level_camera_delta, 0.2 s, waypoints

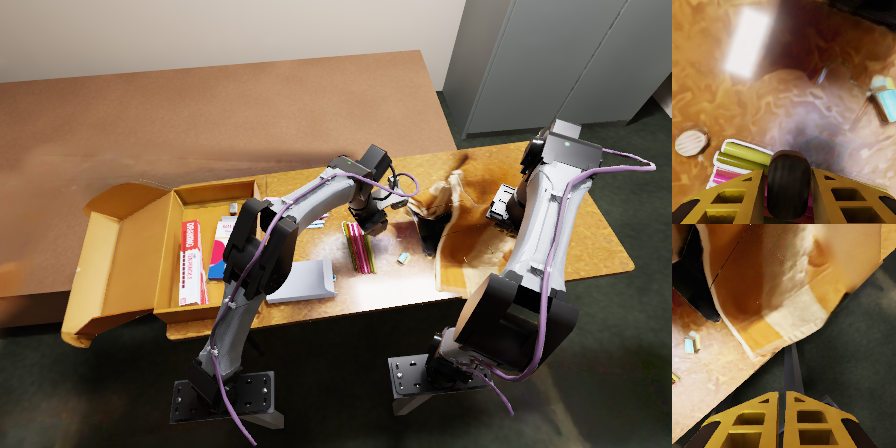R 319 616 371, 9 99 13, 83 0 -56, 0. L 80 782 491, 32 94 10, 44 -5 -90, 21. Camera 854, -2 85 53, 100 2 0

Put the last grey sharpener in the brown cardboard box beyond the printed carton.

R499500499500500500500 L440460520502477499495
